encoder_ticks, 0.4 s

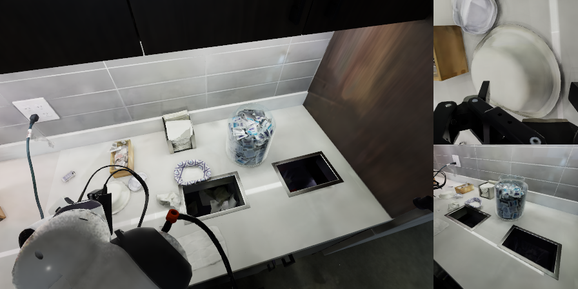R joints 43 21 -3 -121 -65 151 13, 528 372 55, 57 -11 -82, -81 11 -58, 88. Camera 143 -2 855, 60 -13 -79, -20 -98 0
2534,2287,2009,676,1311,3769,2201,88

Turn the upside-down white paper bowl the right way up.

2506,2342,2027,720,1371,3792,2154,88
